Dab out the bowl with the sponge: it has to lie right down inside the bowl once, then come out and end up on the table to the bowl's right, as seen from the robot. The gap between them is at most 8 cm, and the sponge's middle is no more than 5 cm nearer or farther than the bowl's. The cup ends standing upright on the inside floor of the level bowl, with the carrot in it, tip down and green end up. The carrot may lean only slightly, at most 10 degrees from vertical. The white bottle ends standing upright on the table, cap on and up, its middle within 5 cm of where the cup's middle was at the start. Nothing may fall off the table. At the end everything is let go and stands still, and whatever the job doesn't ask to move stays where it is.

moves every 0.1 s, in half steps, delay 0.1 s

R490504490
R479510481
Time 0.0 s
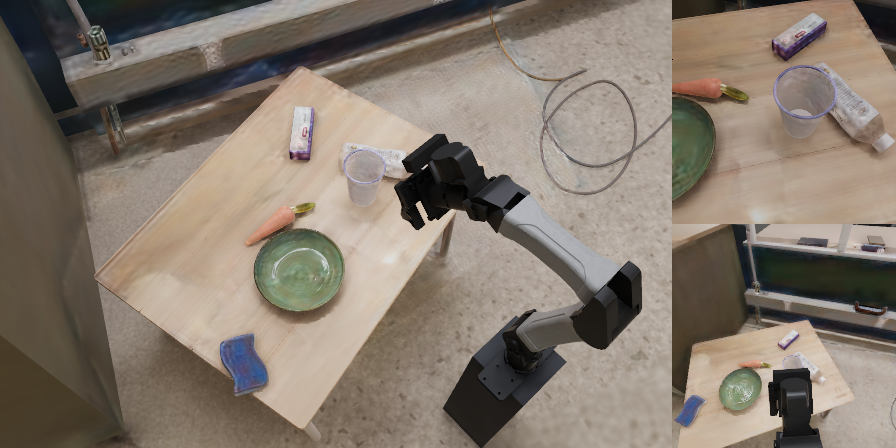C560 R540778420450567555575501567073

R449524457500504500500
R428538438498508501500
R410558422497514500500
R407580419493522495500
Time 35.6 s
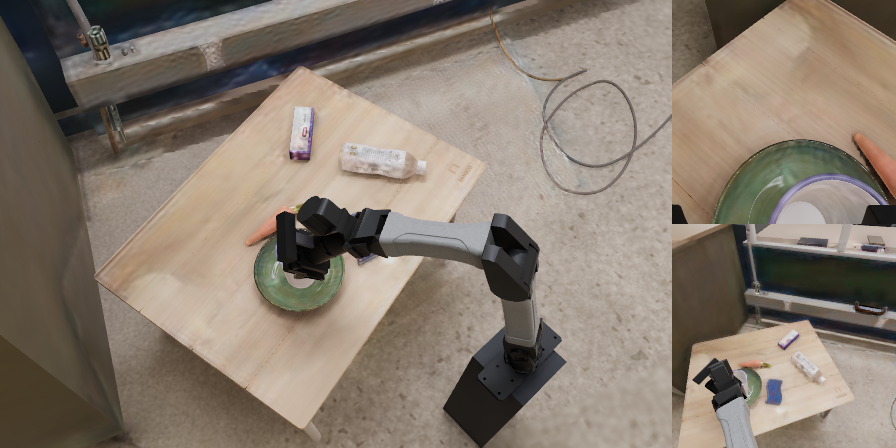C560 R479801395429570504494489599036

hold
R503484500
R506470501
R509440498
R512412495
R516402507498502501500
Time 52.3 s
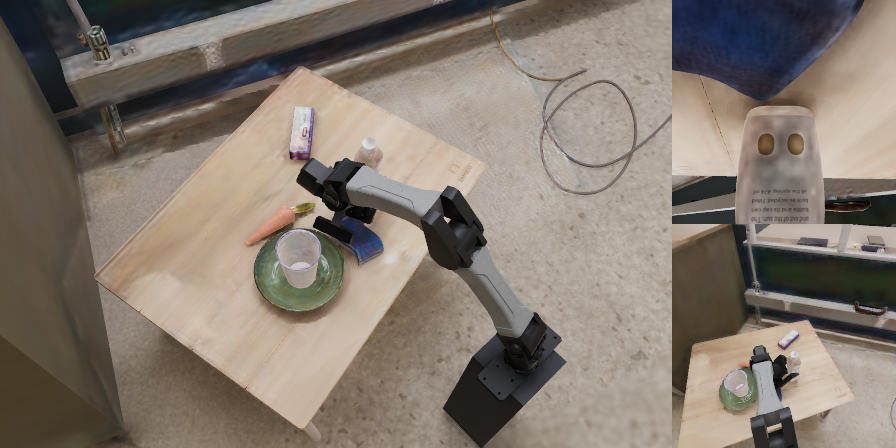C560 R519804461529575559412497548074

R502360475490500516500
R494392445475500533500
R488426422463502549500
R479476398450504559500
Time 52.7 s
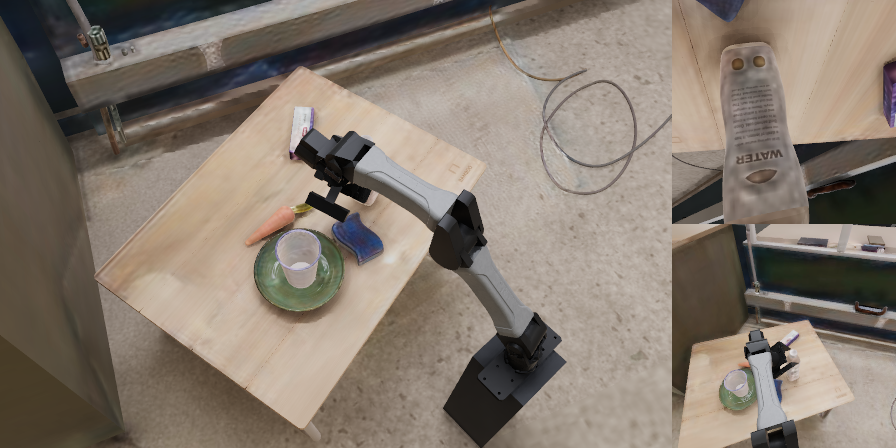C560 R515785459514582556414482548074

R468498386447506567500
R459518391443514570500
R449536400442520571500
R427556433442526571500
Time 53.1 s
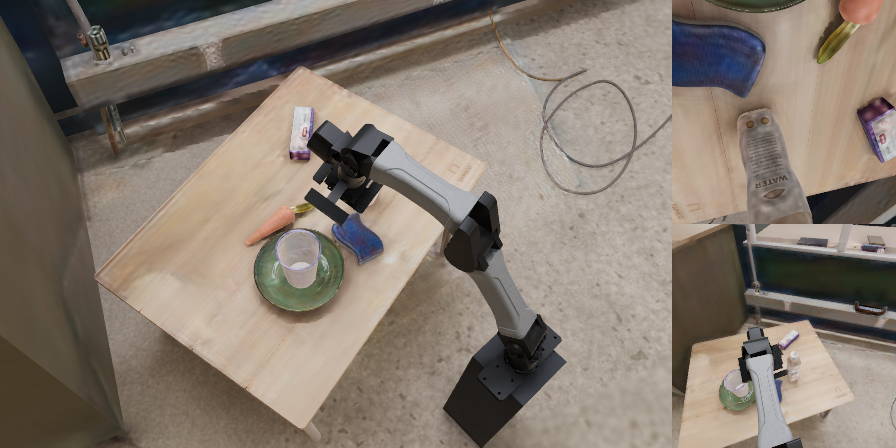C560 R513786446493593536422473556074

R418572456439532571500
R409572487438532569468
R402576510437532568468
R393582521435524566481
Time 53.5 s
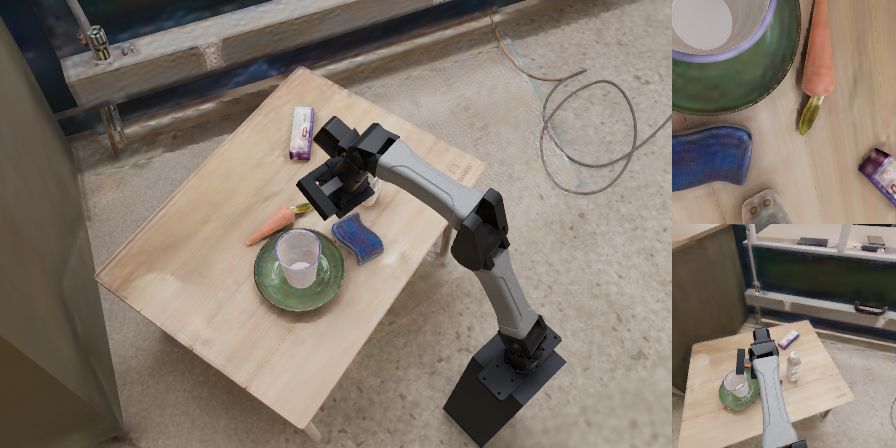C560 R502795441461592510445468577039

R384588526437516565500
R392576519450510556500
R400556517464506548500
R418538508478502533500
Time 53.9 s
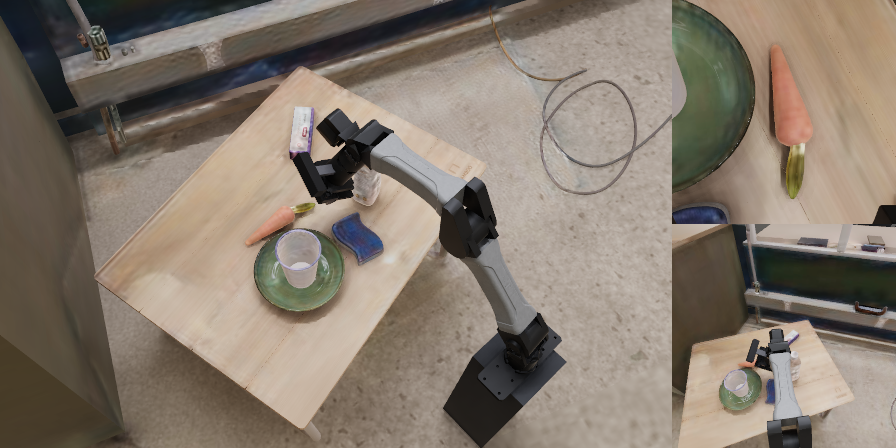C560 R492809445441581492458478588042

R436534501489500522500
R457524502495500512500
R472518500497500505500
R483522498
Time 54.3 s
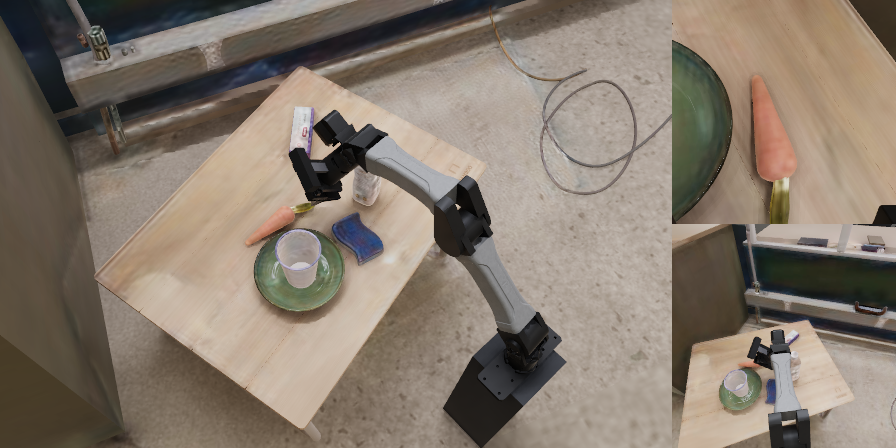C560 R484811446432573489461477589042

R486526496
R487524497
R487522497
R492518499
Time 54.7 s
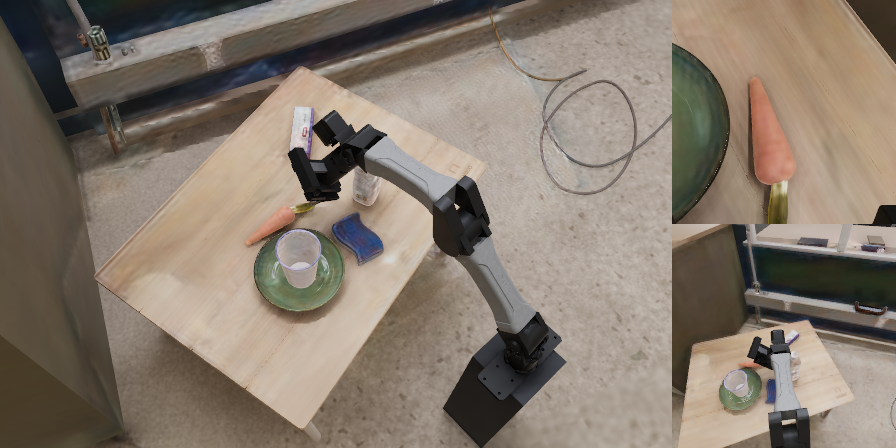C560 R483812446432572488461478590042

R495510497
R495502497
R496496495
R496496495
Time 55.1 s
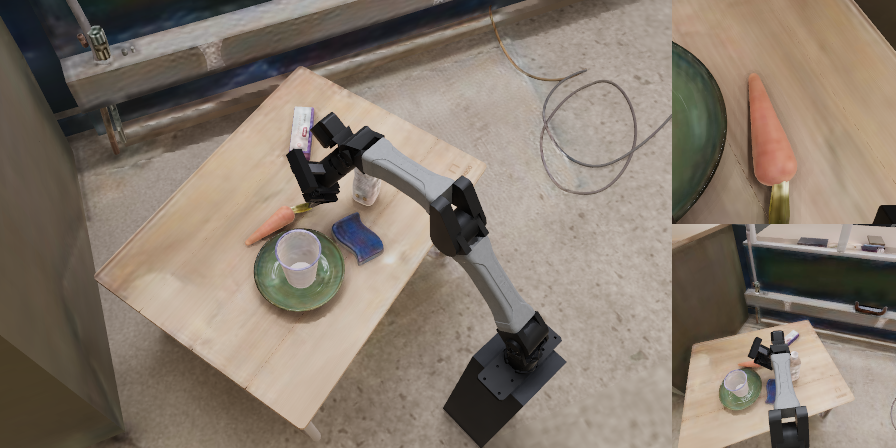C560 R483814446432573488462480590042

hold
hold
hold
hold
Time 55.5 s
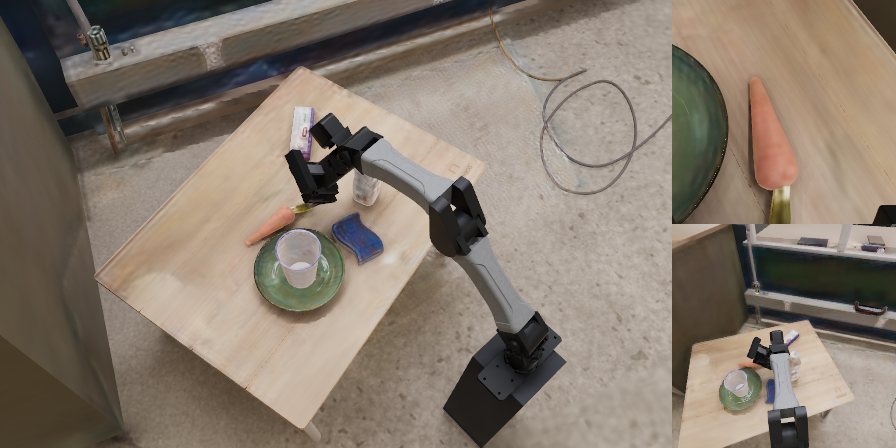C560 R482814446432573487461480590042

hold
R500504503
R497510503
R491526502
R484540503
R486540501
R486550499
R490550498
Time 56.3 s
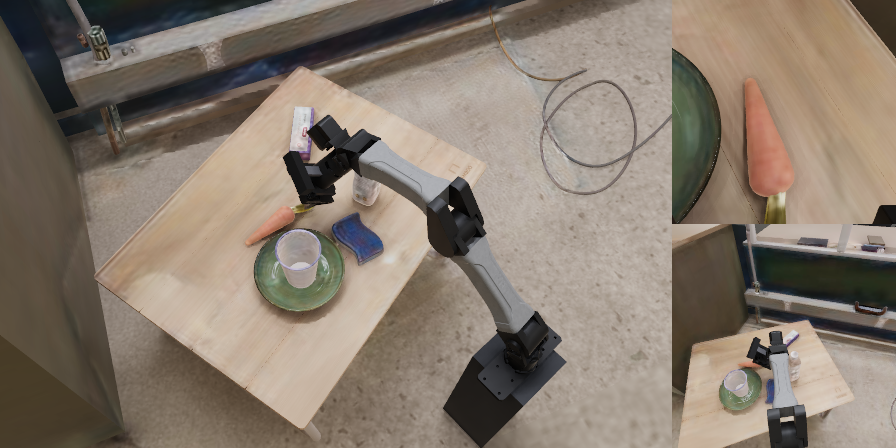C560 R480816446432572488461478590042

R494544499
R497544500
R499546498
R500550497
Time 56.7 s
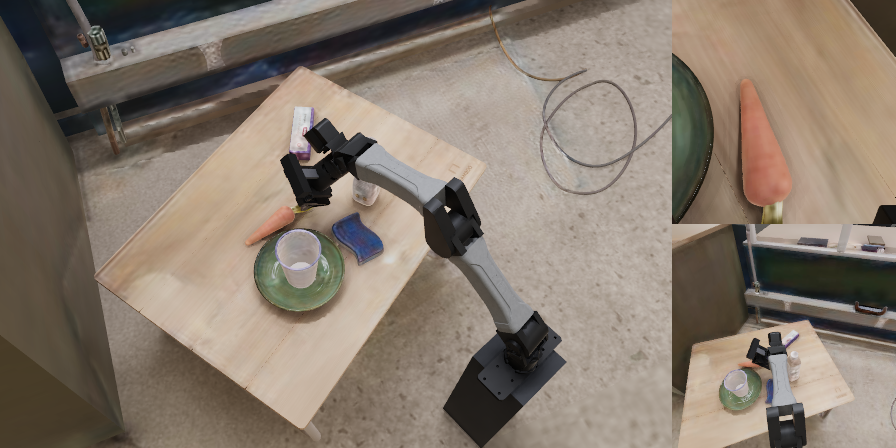C560 R478819447431571488462477589042

R499552496496500495500
R501550494496500495500
R501550494496500495500
R502546493496500495500
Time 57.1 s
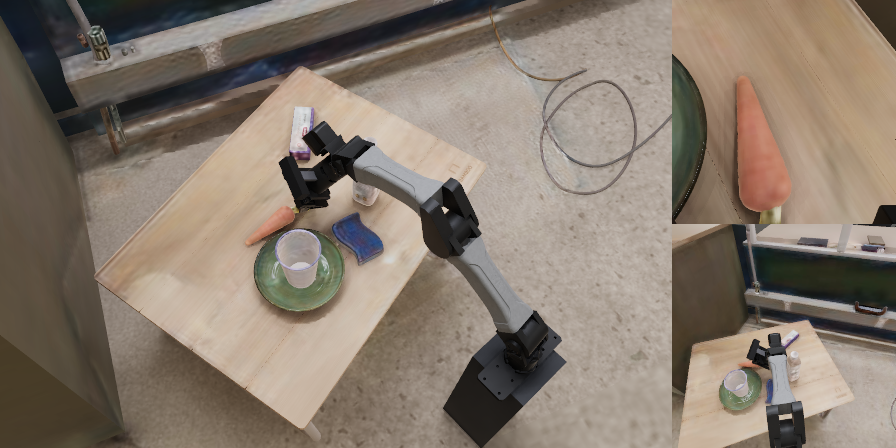C560 R477822447430571489462477589042

R503542495495500494500
R506538492495500494500
R506534492495500494500
R505524493
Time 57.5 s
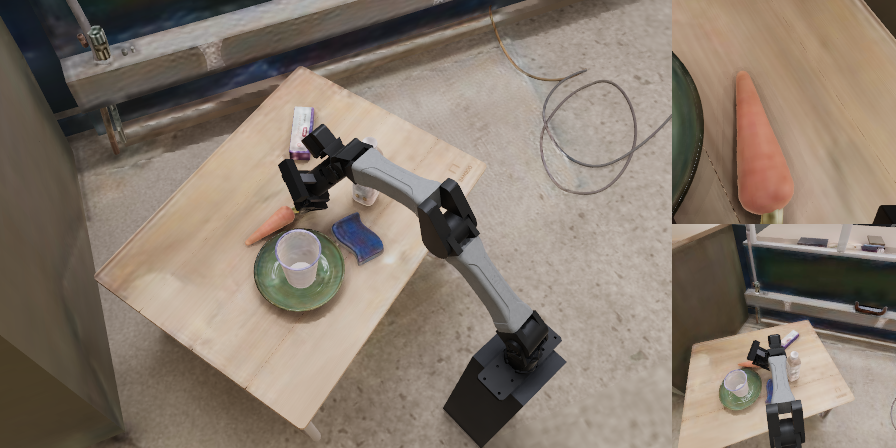C560 R477824447431571488461478590042

R505522493
R505522493
R505518493
R506514495
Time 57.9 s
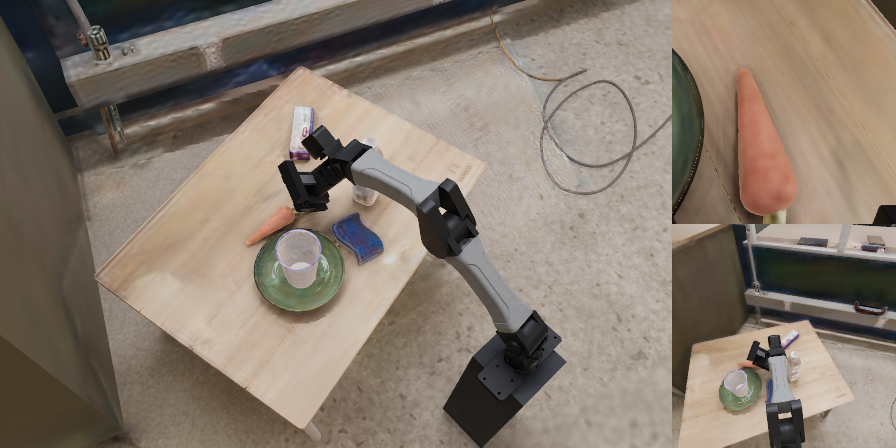C560 R477825447431572487461478590042

R505510496
R504506499
hold
hold
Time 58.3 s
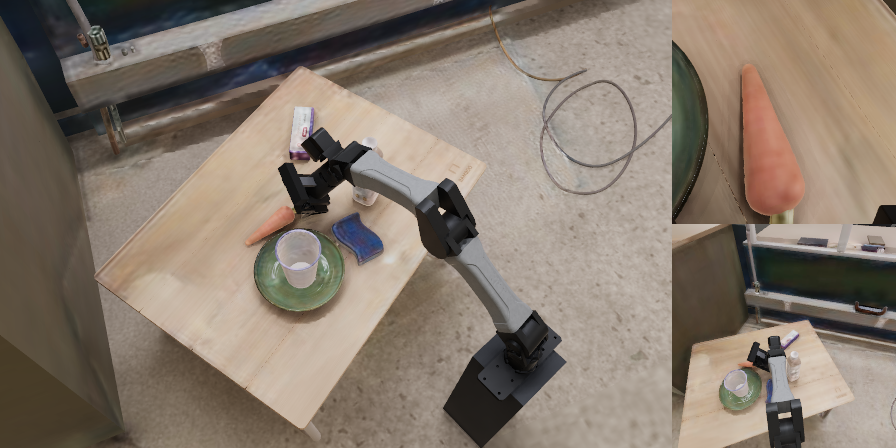C560 R478827446432572487461480590042

hold
R501500502500502500460
R501500502500502500460
R501498502500500500472
R500496503503500500485
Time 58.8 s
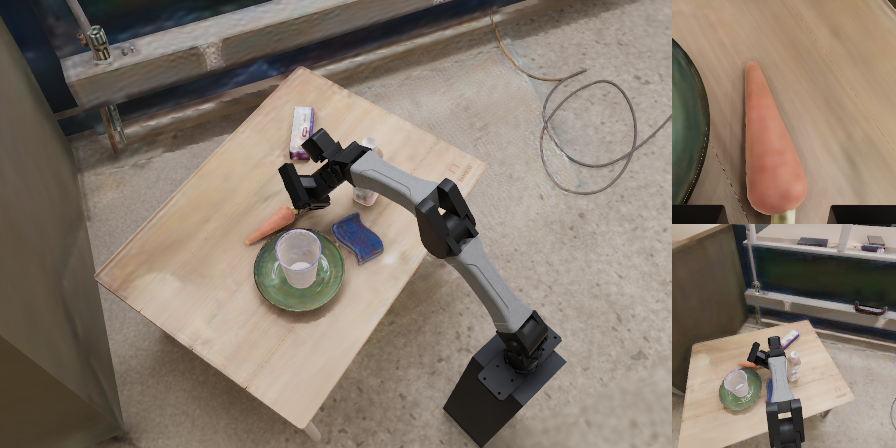C560 R478827446432572486461481590015

R500496503503500500486
R500496503503500500486
R500496503
R500496503
R500496503
R500496503
R500480503
R500464503
R501430502516502497490
R504396502532502495490
R505346493555496494490
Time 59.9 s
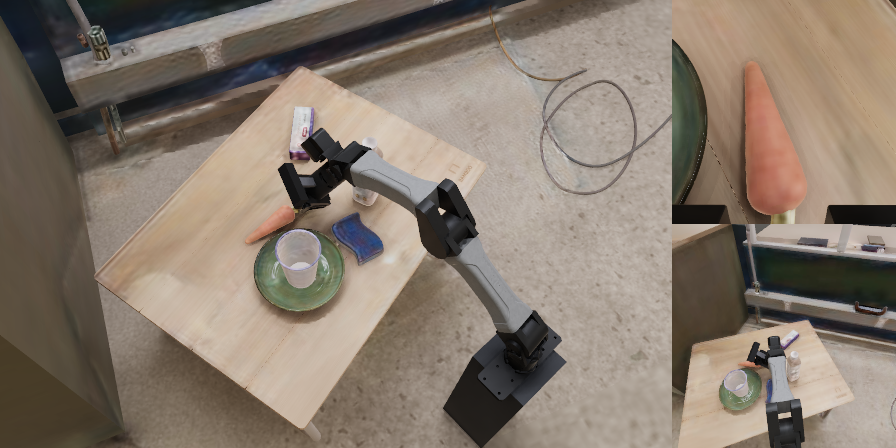C560 R478827446434574489462479590014

R506294485573490494490
R510264474586484494490
R514258470593482491490
R528282459594484482490
